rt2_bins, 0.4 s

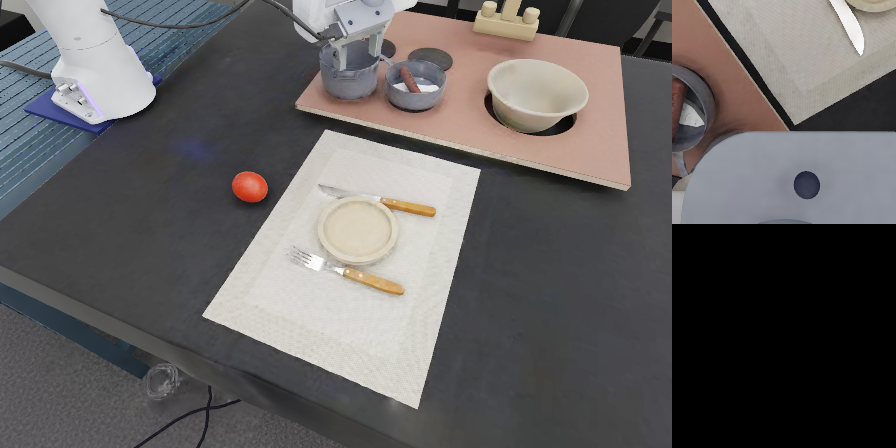R 527 59 188, -2 0 -100, -54 -84 1, 57. Camera 713 -467 499, -24 54 -81, 92 38 -1

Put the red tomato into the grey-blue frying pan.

0 110 96 118 128 129 149 54
